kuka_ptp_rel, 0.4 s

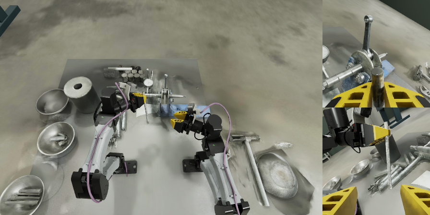R joints 7 23 26 -5 -57 23, 163 -68 284, 42 91 -2, 82 -39 -43, 50. L joints -5 54 47 -12 49 -10, 274 81 303, 55 -81 -21, -70 -58 41, 12. Camera -193 20 969, 52 -3 -85, -3 -100 2

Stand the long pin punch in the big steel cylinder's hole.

R: PTP_REL {A1 0.54, A2 0.23, A3 -0.44, A4 0.84, A5 0.52, A6 -0.72}
R: GRIP(49.8)
L: PTP_REL {A1 8.88, A2 9.85, A3 9.98, A4 3.19, A5 -12.80, A6 2.54}
L: GRIP(0.0)
